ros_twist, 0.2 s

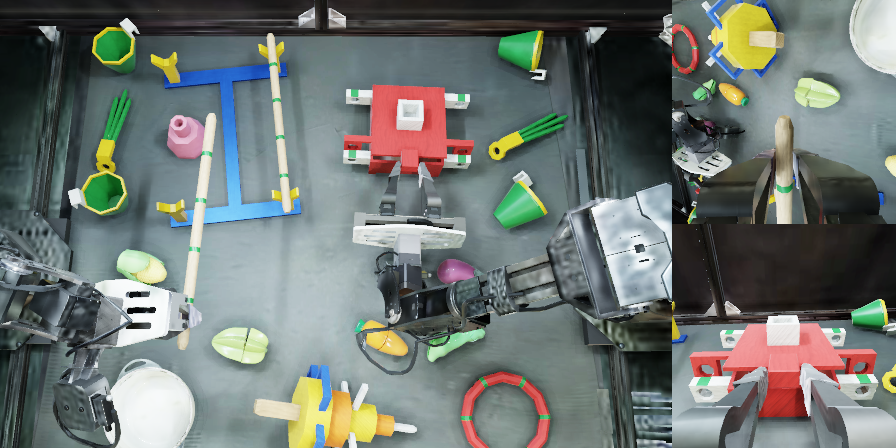R 149 -128 89, 97 -5 -23, -5 -100 -1, 24. L -76 147 206, -3 -48 -88, 5 88 -48, 9. Camera -151 -21 908, 26 0 -97, 0 -100 0

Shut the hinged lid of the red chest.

right_twist: {linear: {x: -0.055, y: 0.000, z: 0.006}, angular: {x: 0.00, y: -0.02, z: 0.03}}
right_gripper: {position: 0.022}
left_twist: {linear: {x: 0.000, y: 0.000, z: 0.000}, angular: {x: 0.00, y: 0.00, z: 0.00}}
left_gripper: {position: 0.000}
